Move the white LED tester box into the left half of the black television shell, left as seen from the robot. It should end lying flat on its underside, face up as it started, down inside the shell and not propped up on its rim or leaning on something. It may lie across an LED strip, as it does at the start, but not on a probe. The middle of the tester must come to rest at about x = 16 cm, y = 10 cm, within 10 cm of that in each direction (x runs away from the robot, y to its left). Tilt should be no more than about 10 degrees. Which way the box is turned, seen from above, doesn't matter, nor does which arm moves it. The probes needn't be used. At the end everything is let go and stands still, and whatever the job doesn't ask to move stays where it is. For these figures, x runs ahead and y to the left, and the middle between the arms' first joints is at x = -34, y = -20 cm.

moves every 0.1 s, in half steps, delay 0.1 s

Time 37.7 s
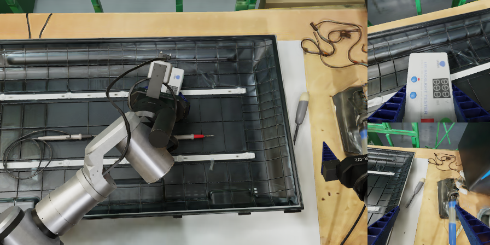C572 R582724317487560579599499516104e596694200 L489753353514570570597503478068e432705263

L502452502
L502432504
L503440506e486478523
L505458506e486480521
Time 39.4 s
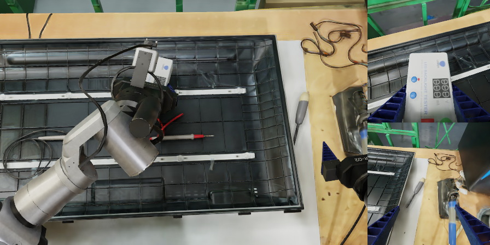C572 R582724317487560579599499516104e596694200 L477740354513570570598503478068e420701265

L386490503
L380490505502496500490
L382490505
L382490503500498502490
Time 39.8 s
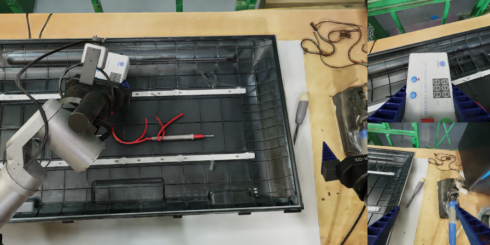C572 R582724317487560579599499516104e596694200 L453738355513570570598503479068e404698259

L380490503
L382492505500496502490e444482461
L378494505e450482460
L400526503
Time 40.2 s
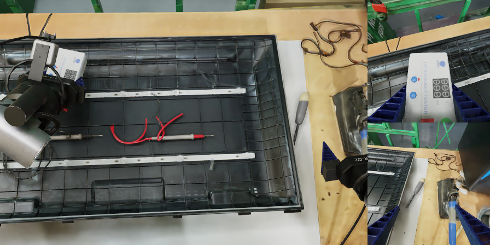C572 R582724317487560579599499516104e596694200 L430736356512570570598504480068e392694252

L418556502
L457564496
L480550498
L498536498
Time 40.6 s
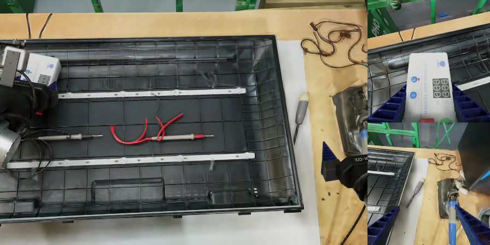C572 R582724317487560579599499516104e596694200 L419745356511570571598505481068e389694248

L498532496
L498516498
L500506498
hold
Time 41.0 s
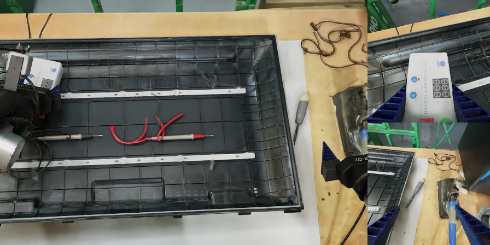C572 R582724317487560579599499516104e596694200 L419749356510570571598505481068e390695247

hold
L498502500500498500519
L498502500500498500519
L500502498500500500516
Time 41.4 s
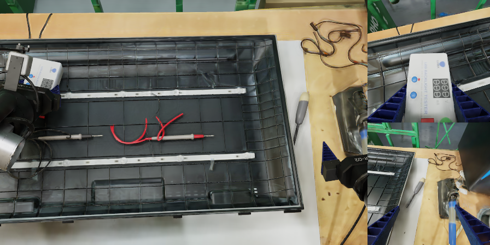C572 R582724317487560579599499516104e596694200 L419749356510570571598505481083e390696247

hold
hold
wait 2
L499486490
L498468482
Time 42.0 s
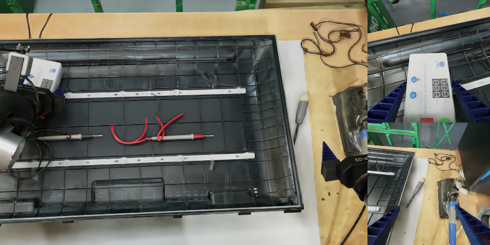C572 R582724317487560579599499516104e596694200 L419748355510570571598505481085e389695246

L495438468500500500518
L494416454500500500518
L497426464502500500510
L500450476
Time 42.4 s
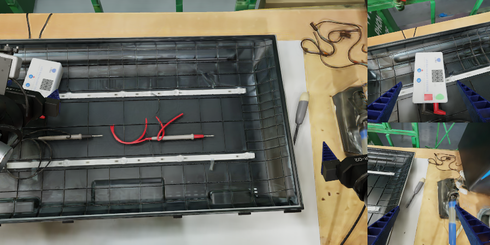C572 R582724317487560579599499516104e596694200 L418734348510570571598505482102e384691243

L499480486
L500494496
hold
hold
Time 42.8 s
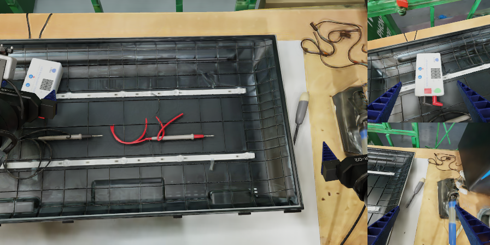C572 R582724317487560579599499516104e596694200 L418731347510569571598505481102e382689241

hold
hold
hold
hold
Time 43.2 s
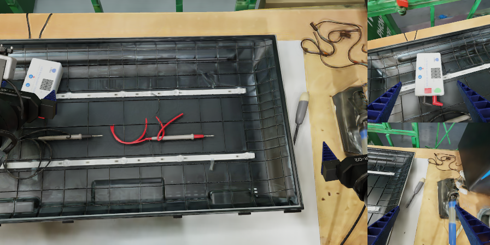C572 R582724317487560579599499516104e596694200 L418731347510570571598505482102e382689241

hold
hold
hold
hold
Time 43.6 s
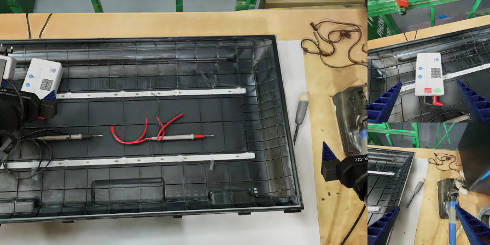C572 R582724317487560579599499516104e596694200 L418731347510570571598505482102e382689241

hold
hold
hold
hold
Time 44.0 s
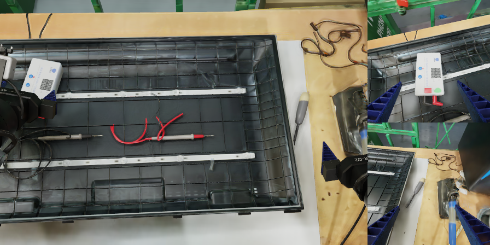C572 R582724317487560579599499516104e596694200 L418731347510570571598505482102e382689241

done
